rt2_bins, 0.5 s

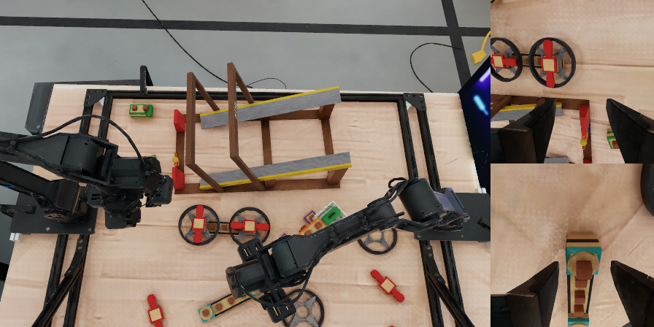R -180 -7 46, -12 22 -97, -89 -46 0, 45. L -20 238 181, -2 -28 -96, 2 96 -28, 45. Camera -289 24 1029, 40 0 -92, 2 -100 1

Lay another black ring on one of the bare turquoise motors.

0 118 114 146 121 114 180 189 128 128 128 128 128 128 109
